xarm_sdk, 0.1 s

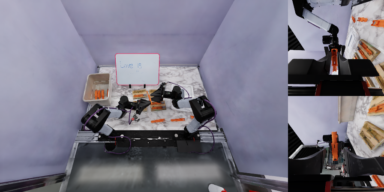R 263 -25 190, 18 98 -1, -2 -1 -100, 67. L 202 -1 188, -16 -99 0, -1 0 -100, 22. Camera -169 40 957, 49 0 -87, -1 -100 0
right.set_servo_cartesian([263.3, -24.7, 189.5, -90.8, 0.8, -10.4])
right.set_gripper_position(657)
left.set_servo_cartesian([202.0, -1.4, 188.4, -89.9, -0.5, 170.9])
left.set_gripper_position(213)

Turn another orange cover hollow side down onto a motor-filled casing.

right.set_servo_cartesian([263.2, -24.7, 188.8, -91.3, 0.7, -10.4])
right.set_gripper_position(286)
left.set_gripper_position(0)
